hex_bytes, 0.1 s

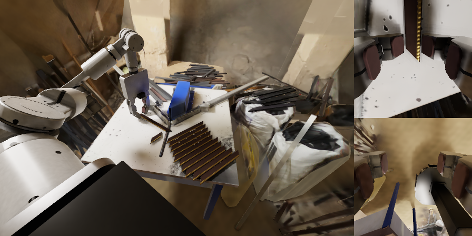R 579 499 -66, -2 100 -4, -60 -4 -80, 101. L -224 623 737, 0 100 -1, -64 -1 -77, 28. Base. Head 39 41. Camera 725, 0 66 75, 100 0 0

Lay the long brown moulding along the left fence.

8008008008008008000007FC7FF800800800800B80800800800800800
